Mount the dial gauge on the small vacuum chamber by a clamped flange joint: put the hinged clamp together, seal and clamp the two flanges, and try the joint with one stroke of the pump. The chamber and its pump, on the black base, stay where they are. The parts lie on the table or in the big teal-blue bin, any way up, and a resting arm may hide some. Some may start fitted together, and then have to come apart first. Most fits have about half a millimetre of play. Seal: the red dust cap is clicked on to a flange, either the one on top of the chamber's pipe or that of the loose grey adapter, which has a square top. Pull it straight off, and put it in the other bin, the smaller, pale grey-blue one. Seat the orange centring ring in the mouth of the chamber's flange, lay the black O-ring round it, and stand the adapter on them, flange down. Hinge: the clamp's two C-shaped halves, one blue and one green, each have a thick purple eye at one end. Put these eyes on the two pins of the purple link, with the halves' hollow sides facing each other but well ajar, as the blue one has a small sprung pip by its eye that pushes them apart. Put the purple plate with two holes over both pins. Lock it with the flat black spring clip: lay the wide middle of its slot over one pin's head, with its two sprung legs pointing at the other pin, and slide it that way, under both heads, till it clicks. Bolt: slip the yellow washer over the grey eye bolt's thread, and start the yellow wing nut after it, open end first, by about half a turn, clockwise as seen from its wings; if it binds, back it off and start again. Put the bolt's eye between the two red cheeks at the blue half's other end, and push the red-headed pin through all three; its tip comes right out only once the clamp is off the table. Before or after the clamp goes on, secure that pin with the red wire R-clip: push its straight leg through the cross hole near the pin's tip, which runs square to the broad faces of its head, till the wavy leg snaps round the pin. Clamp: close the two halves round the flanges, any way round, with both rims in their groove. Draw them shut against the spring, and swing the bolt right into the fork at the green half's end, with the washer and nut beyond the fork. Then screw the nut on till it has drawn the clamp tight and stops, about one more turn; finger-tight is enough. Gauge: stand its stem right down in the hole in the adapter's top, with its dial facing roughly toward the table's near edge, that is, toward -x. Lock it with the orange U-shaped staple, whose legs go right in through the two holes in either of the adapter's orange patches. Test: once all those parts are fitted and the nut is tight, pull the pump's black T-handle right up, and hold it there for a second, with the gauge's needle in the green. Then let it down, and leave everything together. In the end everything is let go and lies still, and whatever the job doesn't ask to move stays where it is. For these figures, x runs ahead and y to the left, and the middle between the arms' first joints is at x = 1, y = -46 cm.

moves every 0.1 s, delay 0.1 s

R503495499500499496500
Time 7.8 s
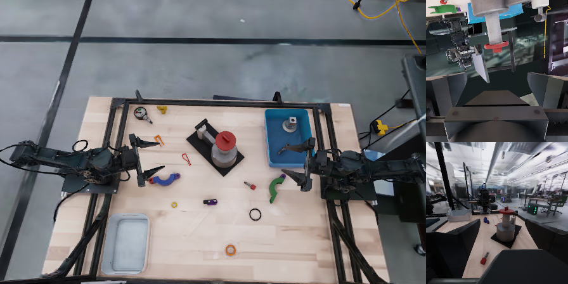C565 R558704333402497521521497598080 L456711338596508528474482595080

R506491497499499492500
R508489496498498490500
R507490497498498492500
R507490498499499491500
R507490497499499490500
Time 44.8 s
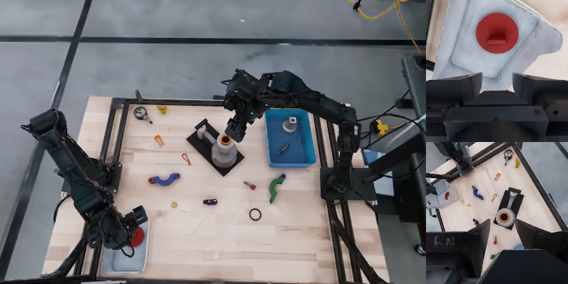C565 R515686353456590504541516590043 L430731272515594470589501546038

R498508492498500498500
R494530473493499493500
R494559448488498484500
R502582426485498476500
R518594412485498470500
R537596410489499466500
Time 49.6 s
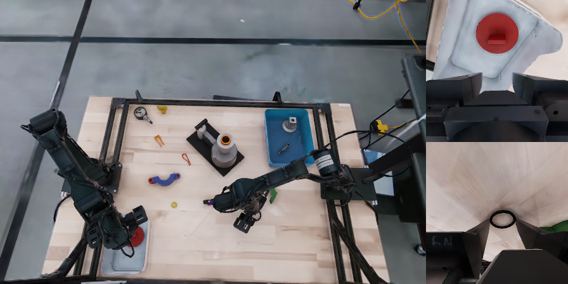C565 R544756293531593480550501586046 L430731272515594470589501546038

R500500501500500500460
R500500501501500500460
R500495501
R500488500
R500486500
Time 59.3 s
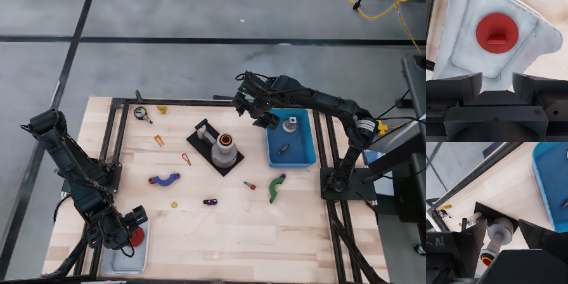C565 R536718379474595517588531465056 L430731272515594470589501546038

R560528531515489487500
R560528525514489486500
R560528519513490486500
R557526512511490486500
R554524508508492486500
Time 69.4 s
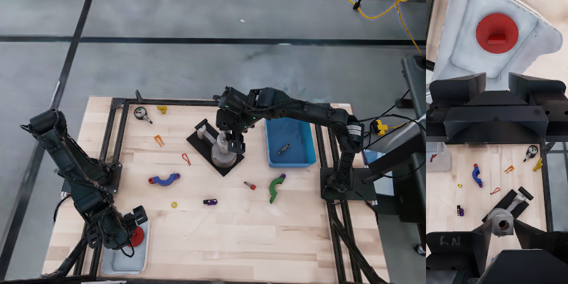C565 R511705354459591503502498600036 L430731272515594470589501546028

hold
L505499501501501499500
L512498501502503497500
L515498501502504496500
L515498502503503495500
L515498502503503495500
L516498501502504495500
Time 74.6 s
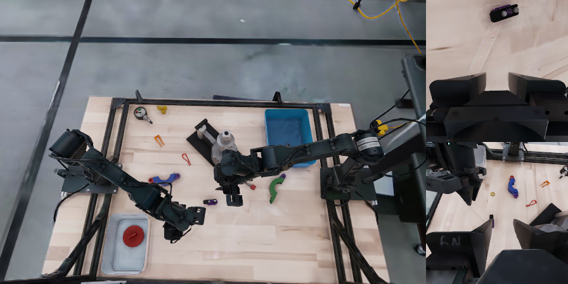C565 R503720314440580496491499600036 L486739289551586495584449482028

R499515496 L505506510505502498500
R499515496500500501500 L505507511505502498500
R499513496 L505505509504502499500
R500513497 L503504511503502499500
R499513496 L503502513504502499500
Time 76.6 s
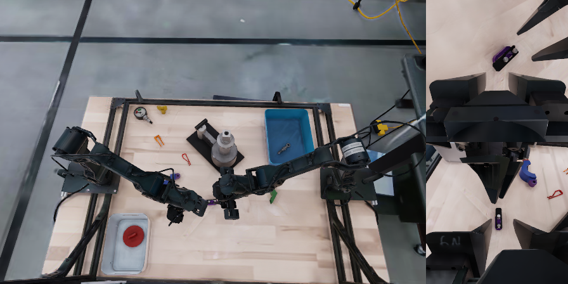C565 R502743307438578495490498599036 L489744304555583505572455447028

R500505499 L500500500503504500500
R500505499 L500500500503504500500
R500506499 L500500500503504501500
R500505499 L500500500503504501500
R500505498 L501499499502503500500
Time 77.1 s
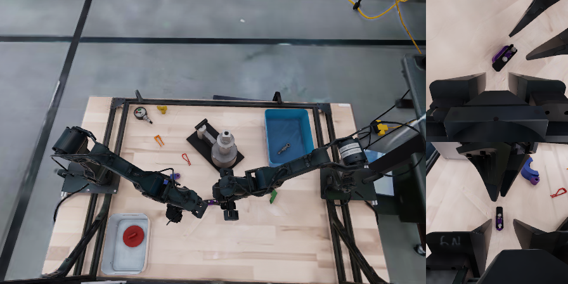C565 R502745307438578495490498599036 L489744305555583505568458440028

R501505498 L500500500502503500500
R501505498 L500500500503504500500
R500505499500499501500 L500500501503504500500
R500505499 L500500500503504500500
R500503499 L500500500502503500500
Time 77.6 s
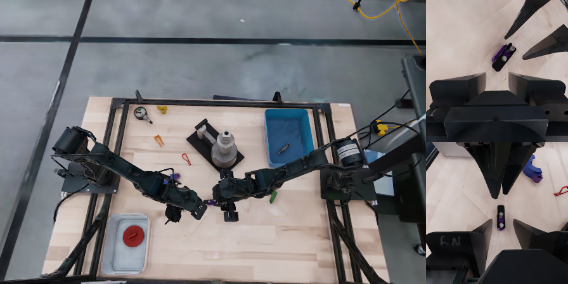C565 R501747306437577495490498599036 L489744305555583505564461434028

R500502500 L501499499514520501500
L500500500527536502500
L500499500533545502500
L499501500533545503500
L501500500520527501500
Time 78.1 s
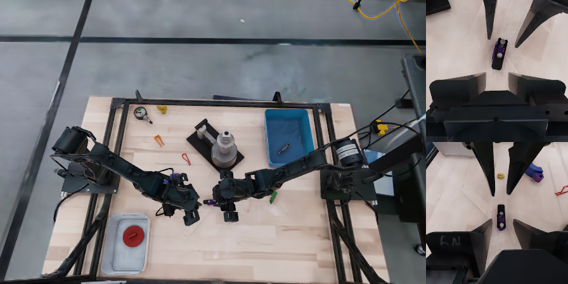C565 R501748306437578495490498599036 L489744305555583505515496401028

L501500500506509500500
hold
hold
hold
hold
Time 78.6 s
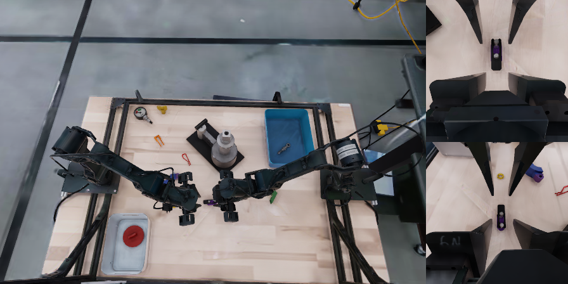C565 R501748306437578495490498599036 L489744304555583505507501400028

hold
R499503500500500500495 L502502500
R498505499499500500495 L504504500
R498506500 L505504501500499499500
R498506500 L505503501
R498505499 L505503501
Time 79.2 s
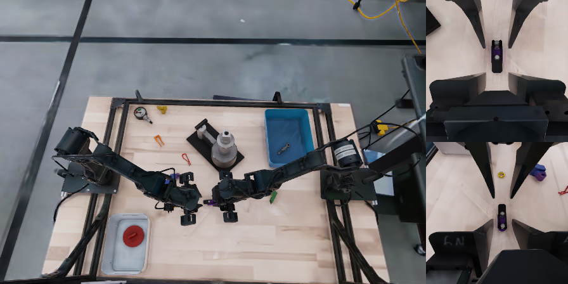C565 R501750306437578494489499599032 L491746305556583505507501400028

R498505499 L505503500
R498504500 L504503500
R498503500 L504502501
R498504500 L504502501500500499500
R498503499 L503502501
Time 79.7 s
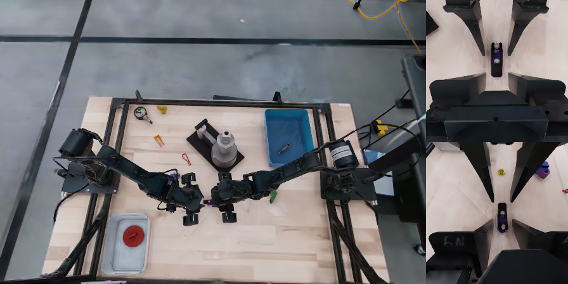C565 R500752306437578494489499599032 L493747305556583505508501400028

R499503499 L502503500
R498503500 L503504500
R498503500 L504504500
R498504500 L504503501
R498504499 L504502501
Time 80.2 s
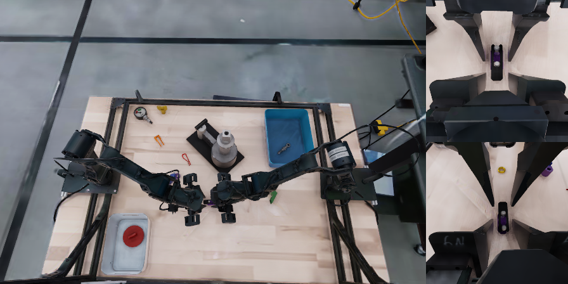C565 R500754305437578494489499599032 L494749305556583505508501400028

R499502499 L503501500
hold
hold
hold
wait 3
L500500500500500499472
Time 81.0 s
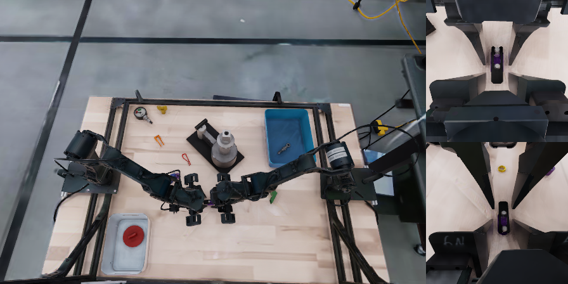C565 R499755305437578494489499599032 L495750305556583505508501400028

L500500500500500500472
L500500501500499500485
L500500500500500500486
L499500500501500500486
hold
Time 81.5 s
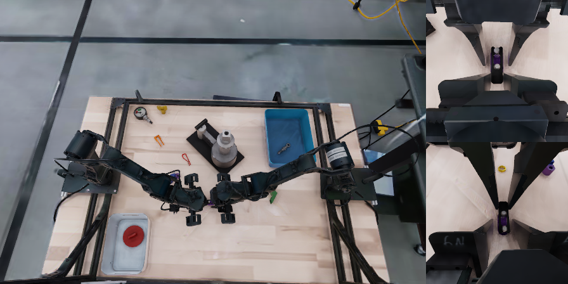C565 R499755305437578494489499599032 L495750305557582505508501400015

hold
hold
hold
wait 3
R500500501501500500469
R500500501500500500469
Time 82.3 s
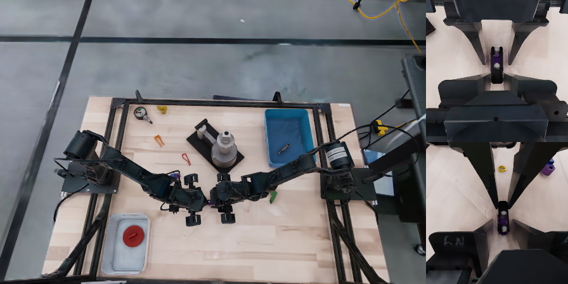C565 R499755305437578494489499599018 L495750305556582506508501400015

R500500500500500500482
R500500500500500500483
R500500500500500500483
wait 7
L499500500
L497501499
L496500500
L495500500
L496501500
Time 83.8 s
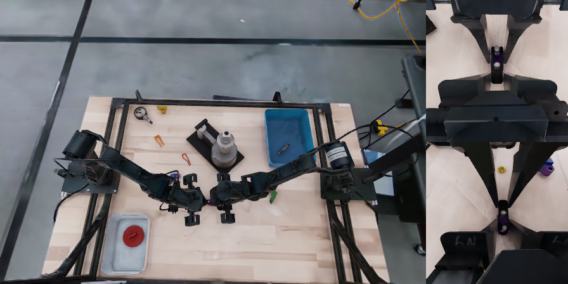C565 R499755305437577494489499599018 L493750305557582506508502400015

L497500500
L497500499
L498499499
hold
hold
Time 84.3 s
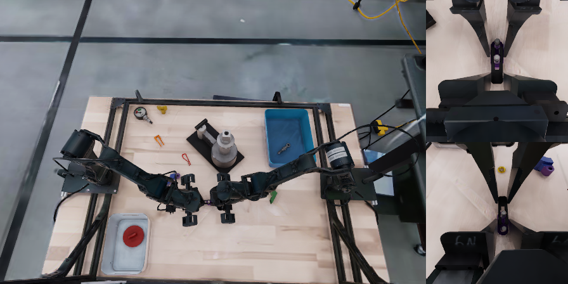C565 R499755305437577494489499599018 L492750305556582506508502400015

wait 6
L501498500
L501496500
L500495501
L500495500
L499491500
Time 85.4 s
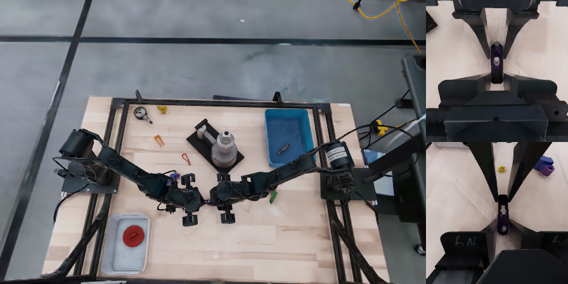C565 R499755305437577494489499599018 L492748305556582506508502400015

L499487500
L500491501
L500497500
hold
hold
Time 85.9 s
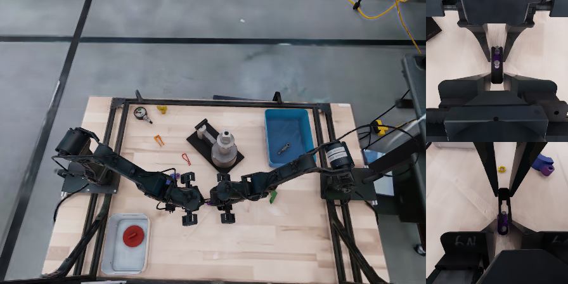C565 R499755305437578494489499599018 L492744305557582506508502400015

hold
R503500498501492500490
R507500495501485500490
R509500493501481500490
R509500493500482500490
R509500493500482500490
R509500493501482500490
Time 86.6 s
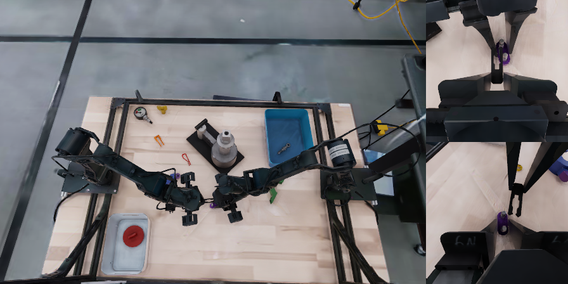C565 R503755302442578477462499592018 L492744305557582506508502400015

R510500493501482500490
R510500493500481500490
R509500493500481500490 L503504502499493500490
R509500494500482500490 L506507503499486501490
R505500496500489501490 L505504502499489501490
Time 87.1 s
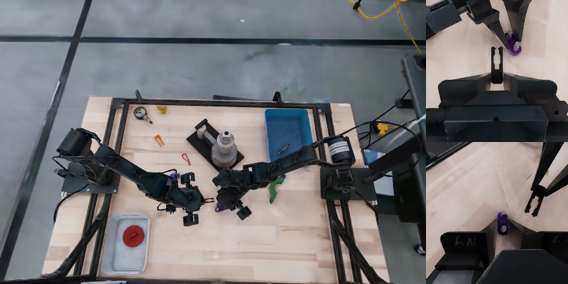C565 R508755299452578460434499576018 L493746305555583511517501401015

R505500496500490500490 L504504502499489501490
R506500496500489500490 L505505503499488500490
R506500495500488500490 L506504502499489500490
R504500497500491500490 L504505502500491500490
R504500497501492500490 L504505502500492501490
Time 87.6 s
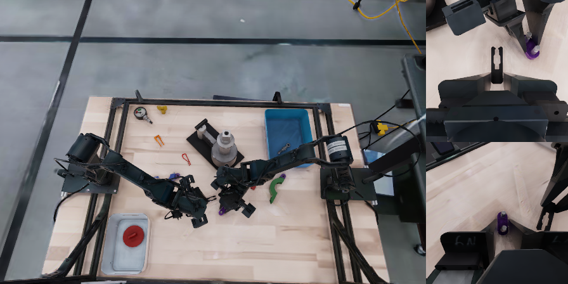C565 R511755297460578452422499563018 L495748306552583520534501406015

R504500497500492500490 L503506501500492501490
R504500497500492500490 L503505501500494500490
R503500498500494500490 L503504502500495500490
R501500499500497500490 L502503500499497500490
L501503500
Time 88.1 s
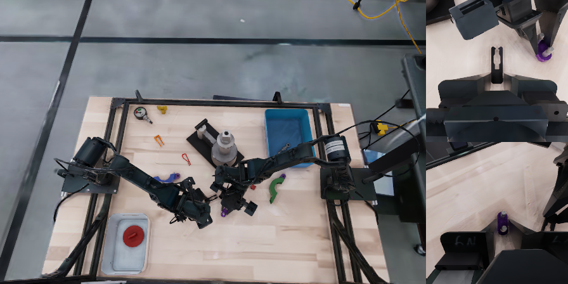C565 R512755296466578448416499554018 L496751307549583525543502410015

L501504500
L501505500500499500490
L501505500
L501502500
L500502500
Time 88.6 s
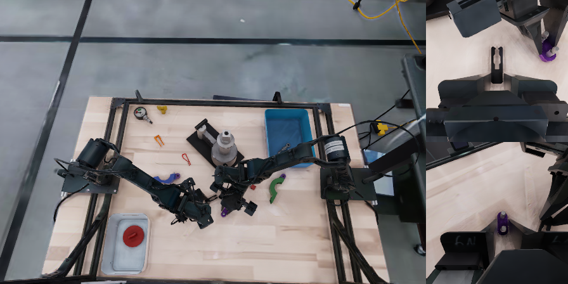C565 R512755296466578447416499554018 L497753307549583526545502410015

L500503500
L501504500
L500505500
L500504500
L500502500
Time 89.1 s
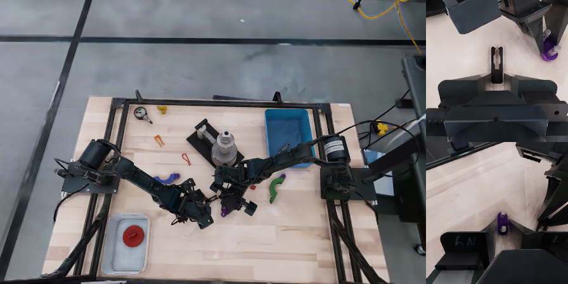C565 R512755296466578447416499554018 L497755307549583526545501410015

hold
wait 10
L501500501500499500514
L500500500500499500512
L500500500500500500509
hold
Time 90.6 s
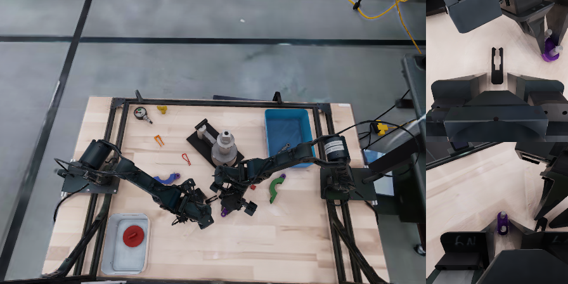C565 R512755296466578447416499554018 L497755307549583526545501411026

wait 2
R500499500 L499494499
R500498500 L497489499
R501497500 L497485498
R500496500 L497486498
R500497500 L498487498
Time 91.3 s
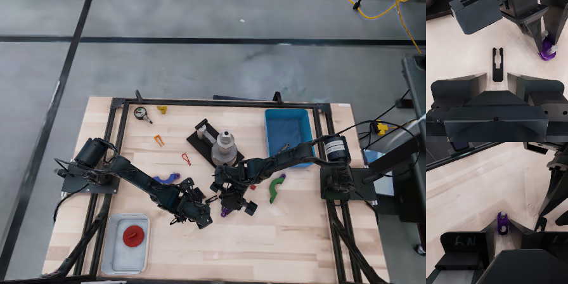C565 R512754296466578447416499554018 L495750307549583526545502411026

R500497500 L497489499
R500498500 L498490499
R500497500 L498491499
R500498499 L499492499
R500496500 L500495499
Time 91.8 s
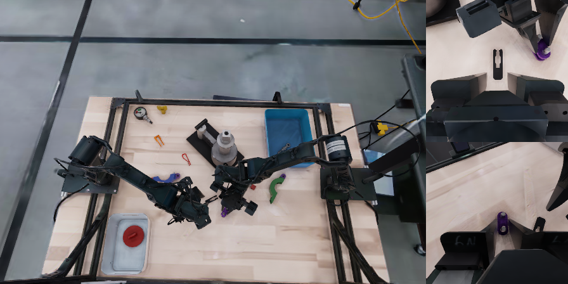C565 R512753296466578447416499554018 L494746306549583526545502411026

R500494500
R500492500
R500495500
R500496500
R500496500
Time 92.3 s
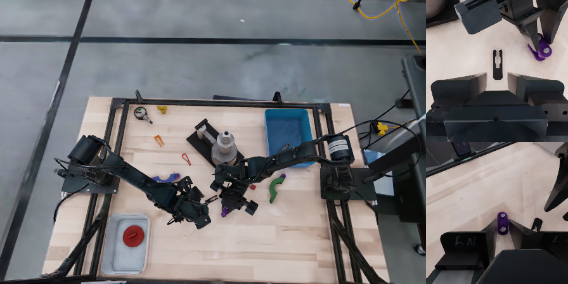C565 R512751296466578447416499554018 L494746306549583526545502411026

R500495500
R499494500
R500496500
R500496500
R500495500
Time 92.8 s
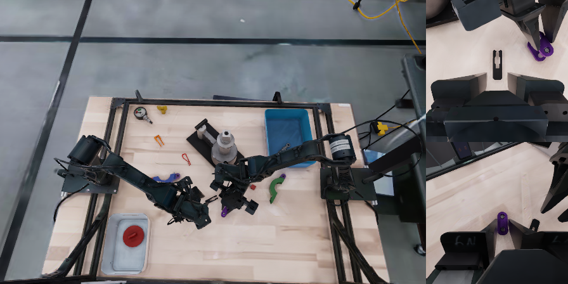C565 R512749296466578447416499554018 L495745306549583526545502411026

R500494499
R500495499
R500495500
R500494500
R499495500
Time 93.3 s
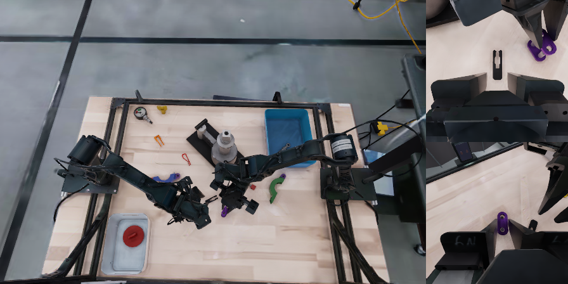C565 R512746296466578447416499554018 L495745306549583526545502411026

R499498500
hold
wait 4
R506496493500501500490
R520490480501504499490
R532487471501507499490
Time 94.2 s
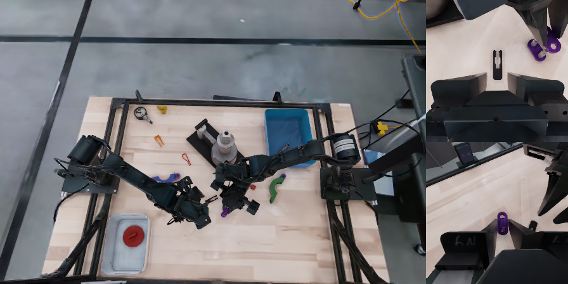C565 R515744293465578448417499556018 L495745306549583526545502411026

R529489476500507500490
R514495490500504500490
R503499499
hold
hold
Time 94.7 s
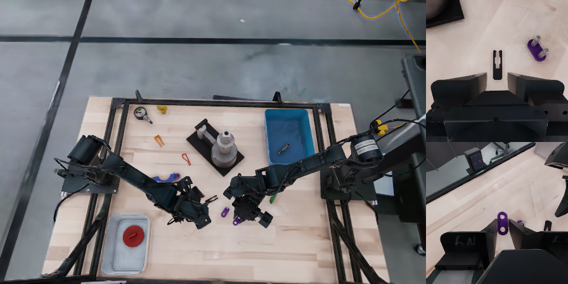C565 R522741287462579451421499561018 L495745306549583526545502411026

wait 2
R503503498
R511511493500502500490
R520520486499505500490
R526523484498506500490
R526521487498506500490
R519513492499504500490
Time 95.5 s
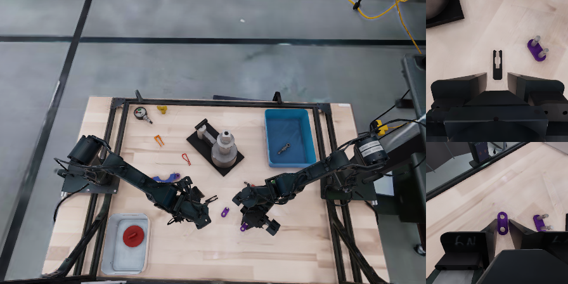C565 R531749281459578453424500565018 L495745306549583526545502411026

R508505497
hold
hold
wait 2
R500502500
R499503499
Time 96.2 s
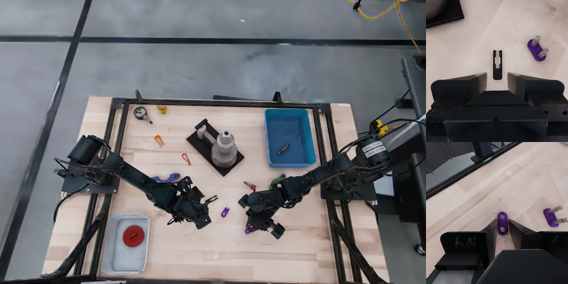C565 R534751280458578454426500568018 L495745306549583526545502411026

R500505500
R501506500
R501506500
R500505500
R500505501
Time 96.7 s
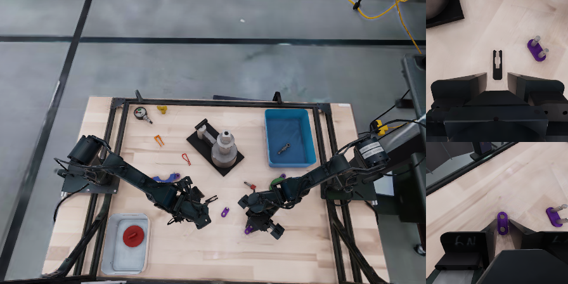C565 R534753280457578454426500568018 L495745306549583526545502411026

R500505501
R500506500
R500506500
R500505500
R500504501
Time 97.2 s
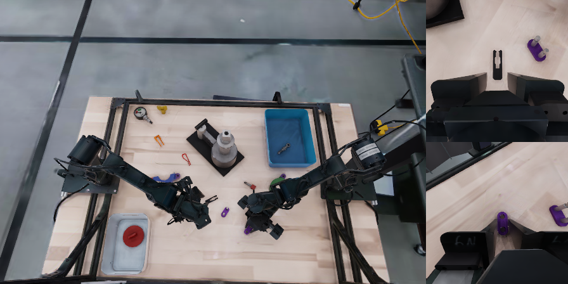C565 R534756280457578454426500568018 L495745306549583526545502411026

hold
hold
R501502500
R501502500
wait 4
R501501500500500500514 L500500500500500500507
R501501500500500500509 L500500500500500500507
R501501501500500500507 L500500500500500500505
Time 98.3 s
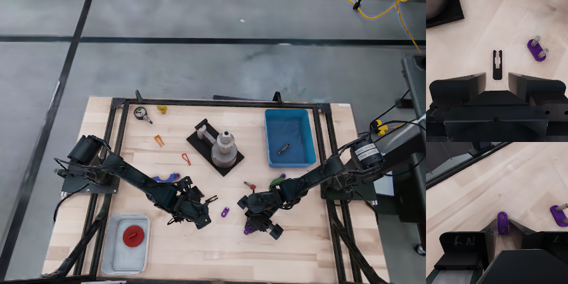C565 R534756280457577453426500567027 L495745306549583526545502411031

hold
hold
hold
R501494502 L496498502499500502500
R502489503 L492496504498500504500
R501485503 L490494505497500505500
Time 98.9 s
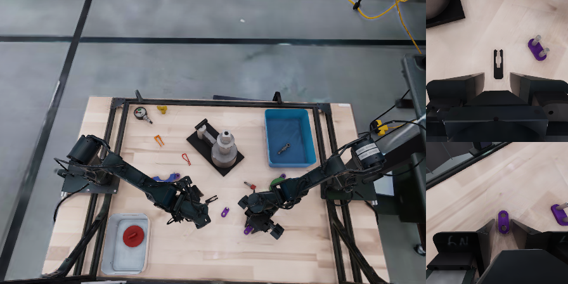C565 R535755281458578454426500568027 L493744307547585525545502411032

R500482502 L489494504497500505500
R501483502500501501500 L490494504498500505500
R500482502 L490493505498501505500
R500484503 L491494504498501504500
R497484503499503502500 L491496504497500505500
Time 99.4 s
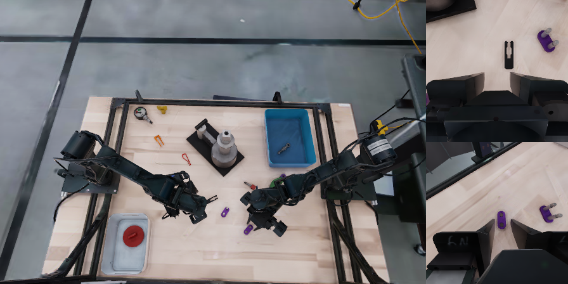C565 R536748283457578455427499568027 L488741310539590521545502411032

R494484504499505503500 L491498503497500505500
R493483504499506504500 L492497505498500505500
R494483504499505504500 L492498504498501505500
R495484504499505503500 L492498504497501506500
R494484504499505503500 L491498504497501506500
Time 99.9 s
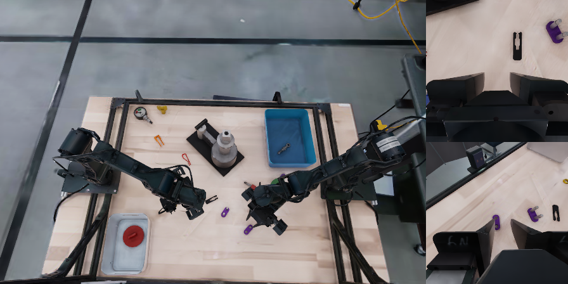C565 R534742285450576458433497574027 L484740312531594517545502411032

R495485503499505503500 L493498502498500504500
R494486504499506504500 L492498503497500505500
R493486505498508505500 L490500504496501507500
R492485506498509505500 L488500506495501509500
R492486506498509505500 L488500505496501509500
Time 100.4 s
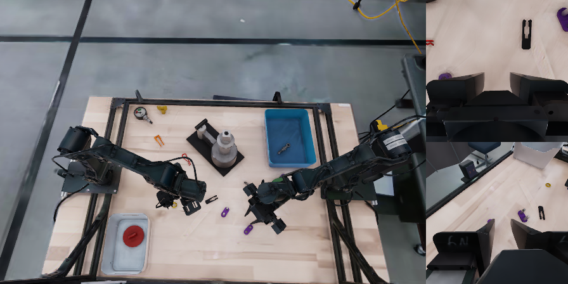C565 R531736287441572463443495582027 L479739314520597511544501410032

R492488506499510505500 L488500505496500509500
R492489506499511506500 L487501506495500510500
R492489506498511506500 L486501506495501510500
R494491504498508505500 L489500505496501507500
R495493504498508504500 L490501504496501507500
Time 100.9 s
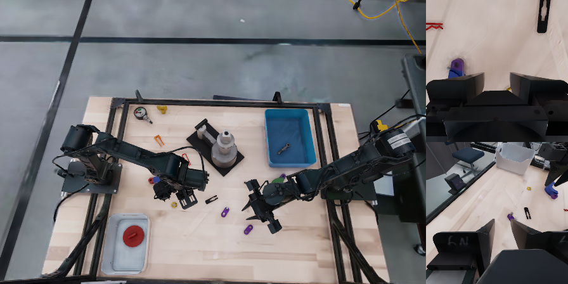C565 R528732290431567473457492590027 L473739317506600505544502410032

R494494505498509505500 L488501505496500509500
R492492506498511506500 L487501506495501510500
R494493504499508505500 L489501505496501508500
R495495504499507504500 L490501504496501507500
R495495505499508504500 L489503505496500507500
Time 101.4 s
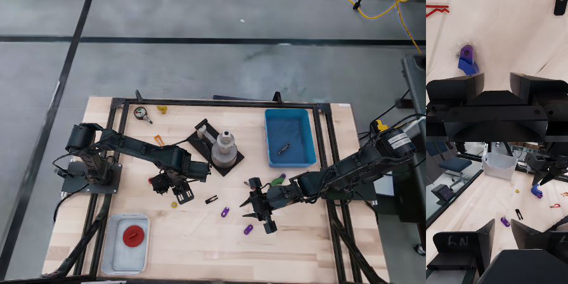C565 R525730293423561484472490595027 L467739319491600497543501410032

R494495505498509505500 L487504506496500508500
R494495504498509505500 L486504506496501508500
R496495502499506503500 L491503503497501506500
R496495502499505503500 L491504503498500505500
R495495503499505504500 L490505505497500505500
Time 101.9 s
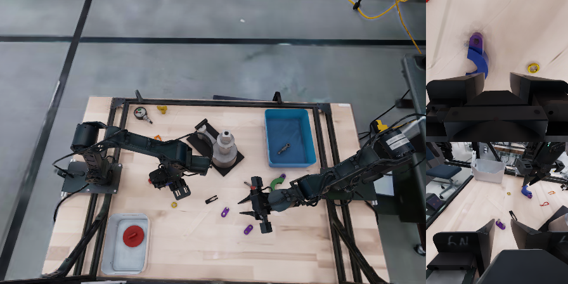C565 R523729295418557493484490598027 L462741321480598491543501410032

R496496504498506504500 L488507506497500506500
R496496503499507503500 L487507506497501507500
R496496503499507503500 L488506505497501506500
R496495503499505503500 L490505504497500505500
R494495505498508505500 L495503502499500503500
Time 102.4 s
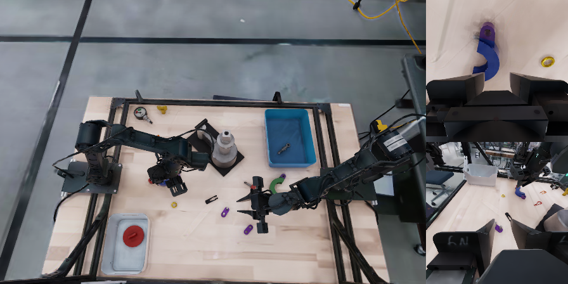C565 R521728297415552502496490599027 L456744325470594486543501410032

R492494506498511506500 L498501501
R493494506498511506500
R495494504498507504500
R495496504499506504500
R494496504499506504500
